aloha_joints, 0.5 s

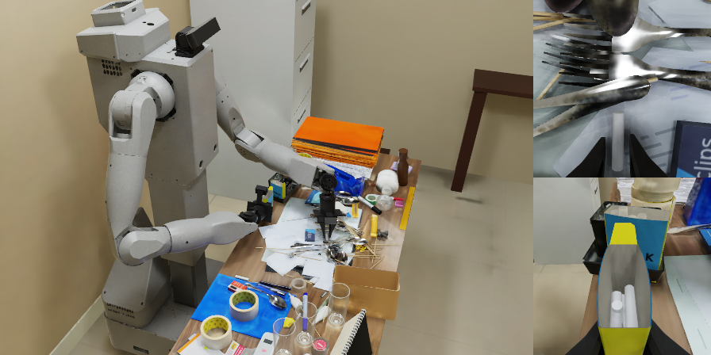R joints -6 -34 54 102 -14 -2 37, 320 114 39, 0 96 -29, 100 0 0, 25. L joints 20 15 -30 -84 -45 46 76, 587 37 22, 13 -31 -94, -94 -35 -1, 19. Camera 890 -1451 1310, -28 78 -56, 94 34 0
[0.352, 0.253, -0.522, -1.472, -0.791, 0.811, 1.323, 0.21, -0.107, -0.589, 0.947, 1.780, -0.240, -0.028, 0.640, 0.28]

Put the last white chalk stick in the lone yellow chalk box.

[0.337, 0.224, -0.489, -1.465, -0.835, 0.786, 1.344, 0.20, -0.107, -0.589, 0.947, 1.780, -0.240, -0.028, 0.640, 0.25]
